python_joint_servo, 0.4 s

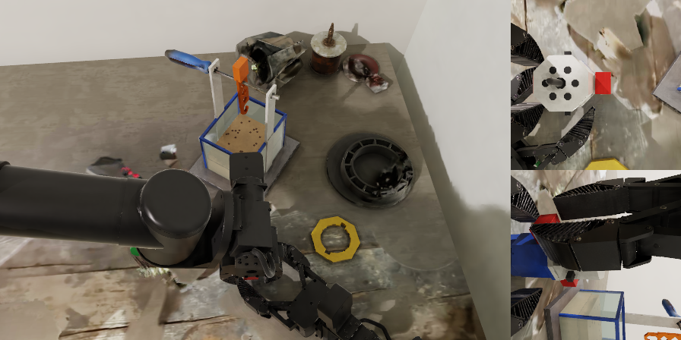R joints 0 -24 43 -99 -12 -2 12, 381 97 37, 54 82 -18, 83 -55 0, 77. L joints 88 136 70 -122 166 -2 73, 343 96 87, 1 0 -100, 20 -98 1, 44. Camera 150 59 777, 50 8 -86, 15 -99 0
right.servo_j([0.005, -0.416, 0.746, -1.733, -0.208, -0.028, 0.217])
right.gripper.move(0.077)
left.servo_j([1.535, 2.368, 1.229, -2.131, 2.897, -0.032, 1.278])
left.gripper.move(0.044)

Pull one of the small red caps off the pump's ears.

right.servo_j([-0.018, -0.387, 0.756, -1.700, -0.201, -0.025, 0.218])
right.gripper.move(0.076)
left.servo_j([1.548, 2.376, 1.219, -2.104, 2.885, -0.021, 1.264])
left.gripper.move(0.042)
